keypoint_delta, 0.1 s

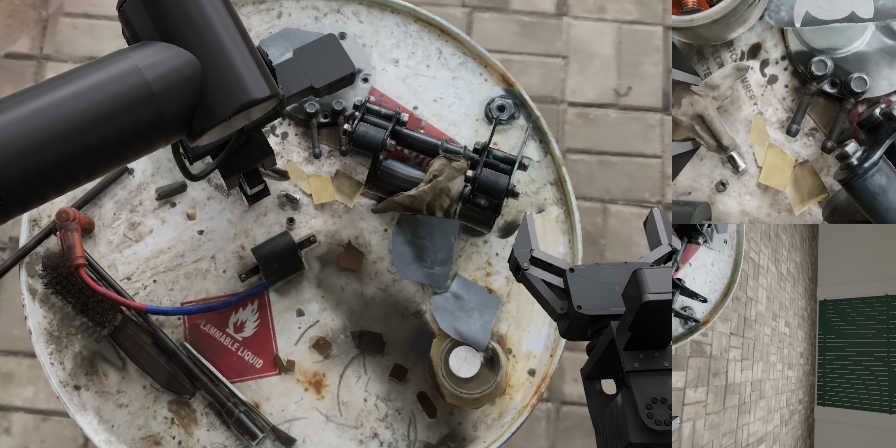R 225 774 233, -5 27 96, 100 2 5, 107. L -99 898 305, 0 100 -1, 50 -1 -86, 40. Camera 933, 0 96 27, 100 0 0

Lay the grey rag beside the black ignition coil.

L505507508492501510504500491
